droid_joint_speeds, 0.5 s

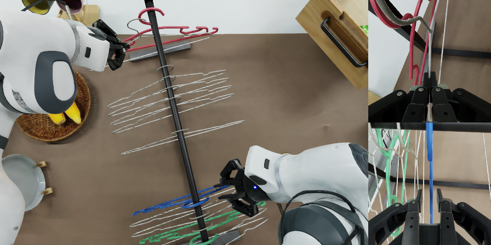R joints 44 -14 -22 -130 34 113 -97, 388 -92 236, -21 54 -82, 95 30 -5, 29. L joints -14 30 -1 -74 -21 128 70, 787 168 255, 37 -38 -85, -90 -35 -24, 3. Camera 467 2 874, 16 0 -99, -2 -100 0

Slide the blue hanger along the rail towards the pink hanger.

[0.02, 0.02, 0.02, -0.04, 0.03, 0.08, 0.00, 0.68, 0.02, 0.00, -0.03, 0.00, 0.03, 0.00, -0.02, 1.00]
